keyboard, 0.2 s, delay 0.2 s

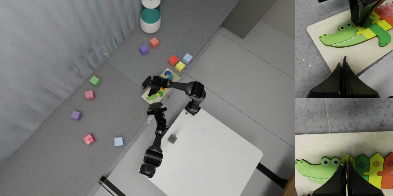R 51 1342 436, -7 100 6, 65 0 76, 0. L 52 1348 327, -23 63 74, 97 5 25, 0. Camera 1365, 0 96 27, 100 0 0

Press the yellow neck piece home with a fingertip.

R> d4 r3 w6
